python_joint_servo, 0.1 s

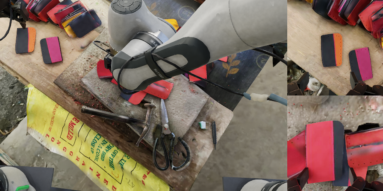R joints 20 29 28 -121 -13 143 85, 364 52 66, -9 3 -100, -48 -87 2, 79. L joints 24 12 -18 -133 6 143 -5, 515 442 124, -1 0 -100, 11 -99 0, 82. Camera -1 1 876, 37 -2 -93, 5 -100 4
right.servo_j([0.357, 0.498, 0.485, -2.110, -0.230, 2.502, 1.483])
right.gripper.move(0.079)
left.servo_j([0.425, 0.203, -0.312, -2.318, 0.110, 2.491, -0.096])
left.gripper.move(0.082)

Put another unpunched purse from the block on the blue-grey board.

right.servo_j([0.390, 0.534, 0.456, -2.075, -0.245, 2.516, 1.502])
right.gripper.move(0.080)
